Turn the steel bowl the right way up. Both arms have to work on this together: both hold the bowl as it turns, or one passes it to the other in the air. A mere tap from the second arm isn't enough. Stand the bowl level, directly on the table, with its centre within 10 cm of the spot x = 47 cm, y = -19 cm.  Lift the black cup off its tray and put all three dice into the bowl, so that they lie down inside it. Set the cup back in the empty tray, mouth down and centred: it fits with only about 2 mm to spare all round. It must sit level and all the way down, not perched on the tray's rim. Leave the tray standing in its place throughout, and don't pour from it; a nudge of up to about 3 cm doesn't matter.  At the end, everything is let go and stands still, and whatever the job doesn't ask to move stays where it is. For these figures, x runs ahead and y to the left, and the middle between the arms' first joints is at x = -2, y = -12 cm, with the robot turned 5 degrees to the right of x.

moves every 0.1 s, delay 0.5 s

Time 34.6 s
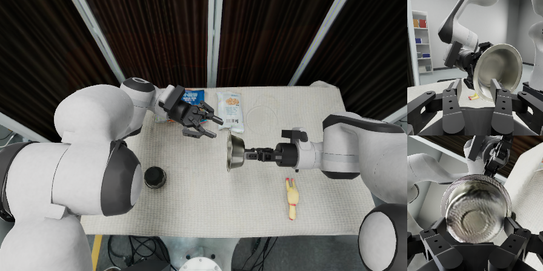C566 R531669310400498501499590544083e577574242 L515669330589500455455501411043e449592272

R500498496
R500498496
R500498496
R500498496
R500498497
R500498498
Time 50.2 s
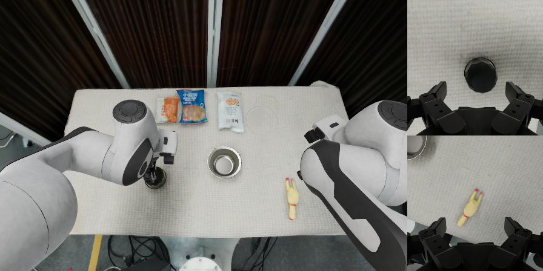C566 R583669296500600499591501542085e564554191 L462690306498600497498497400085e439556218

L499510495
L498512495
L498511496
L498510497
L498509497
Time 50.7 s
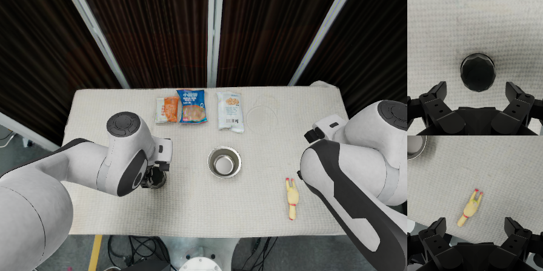C566 R583669296500600499591501542085e564554191 L459694303498600500498500400085e438556218

L499508498
L499508498
L499508498
L499507498
L499505498
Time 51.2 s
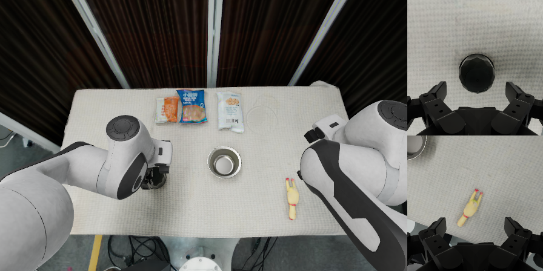C566 R583669296500600499591501542085e564554191 L459695303498600501498501400085e438556218

L500503499
hold
hold
hold
hold
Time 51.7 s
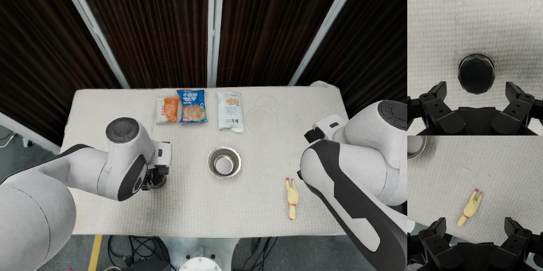C566 R583669296500600499591501542085e564554191 L459697302499600501498501400085e438556219

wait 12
L500505501
L500512501
L500519501
L499527500
L498531498
L498531498
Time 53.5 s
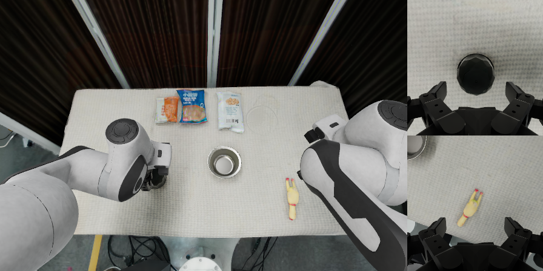C566 R583669296500600499591501542085e564554191 L458698302499600501498501400085e439556220

L499528498499500503500
L499521499
L499517500
L499515501
L500514501
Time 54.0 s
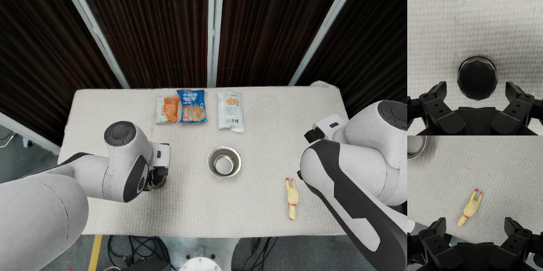C566 R583669296500600499591501542085e564554191 L459702302502600502499502400085e442557223

L499514501
L499514501
L498515502
L497513502
L497511502
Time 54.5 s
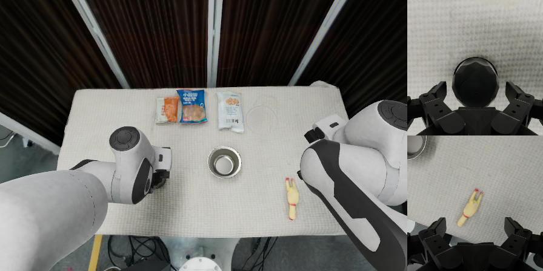C566 R583669296500600499591501542085e564554191 L459707302501600501499501400085e448558227

L496508503
L497507503
L497506504
L497506504
L497505503
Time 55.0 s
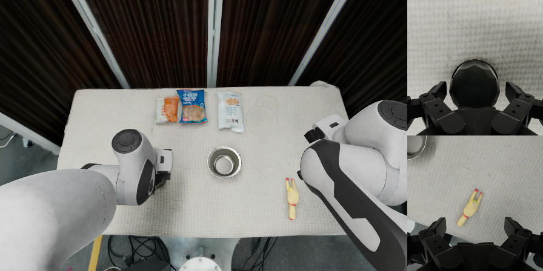C566 R583669296500600499591501542085e564554191 L459710301501600501499501400085e450559229

L498505503
L499503502
hold
hold
hold
L500498499
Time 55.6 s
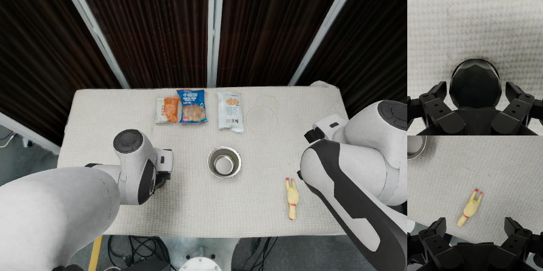C566 R583669296500600499591501542085e564554191 L459711302500600501499501400085e451560230

L500498499
L500498499
L501498499
L501498499
L501498499
L501498499
L501498499
L501498499
L501498499
L501498499
L501498499
L501498498
L501498498
L500499498
L500500497
L499501497
L499501497500500500460
L499500498500500500460
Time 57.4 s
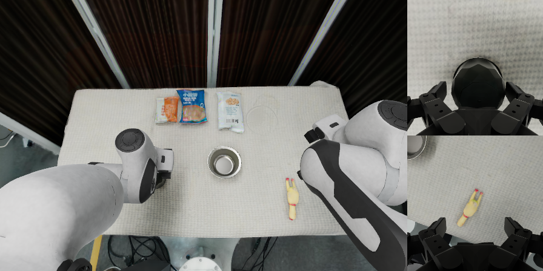C566 R583669296500600499591501542085e564554191 L459712303499600501499501400085e452560232

L500500499500500500460
L500500500500500500460
L499501500500501500460
L499501500500501500460
L499501501500501500460
